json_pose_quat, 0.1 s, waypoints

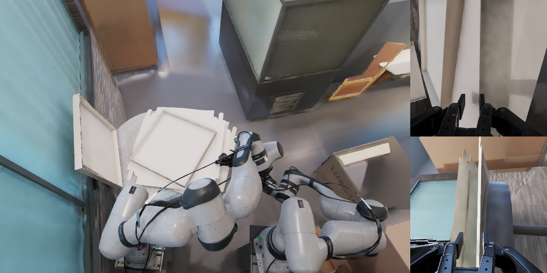R 388 -136 -14, 42 89 18, 4 19 -98, 35. L 361 -28 84, 4 70 -71, -5 -71 -70, 28. Camera -130 33 1286, 47 2 -88, 8 -100 2
{"right": {"position": [0.388, -0.136, -0.014], "rotation": [0.755, -0.620, 0.152, -0.151], "gripper": 0.035}, "left": {"position": [0.361, -0.028, 0.084], "rotation": [0.379, -0.925, 0.032, -0.010], "gripper": 0.028}}

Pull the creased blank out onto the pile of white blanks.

{"right": {"position": [0.401, -0.115, -0.014], "rotation": [0.753, -0.623, 0.151, -0.151], "gripper": 0.028}, "left": {"position": [0.361, -0.024, 0.084], "rotation": [0.383, -0.923, 0.032, -0.015]}}
